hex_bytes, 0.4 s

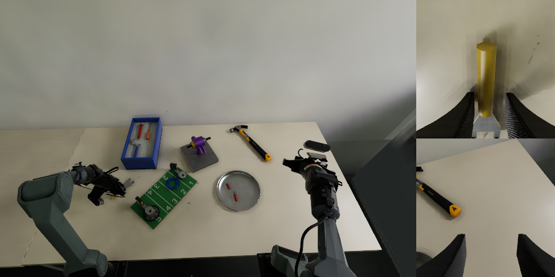R 349 630 414, 25 65 72, 94 1 -33, 47. L -410 881 437, 14 96 22, -80 -2 59, 27. Camera 895, 0 77 64, 100 0 0

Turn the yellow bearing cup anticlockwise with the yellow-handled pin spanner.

80080080080080080088A83081578A7E26C8807B7D
